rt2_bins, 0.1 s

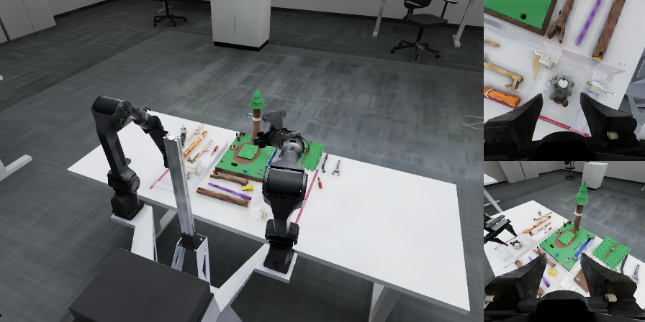R 304 -136 272, 62 56 -55, 67 -74 0, 61. L 247 234 70, 14 -30 -94, -92 -40 -1, 67. Camera -614 -423 926, 72 31 -62, 38 -92 -1

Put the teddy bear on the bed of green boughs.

0 128 128 128 128 128 128 102 128 128 128 128 128 128 84
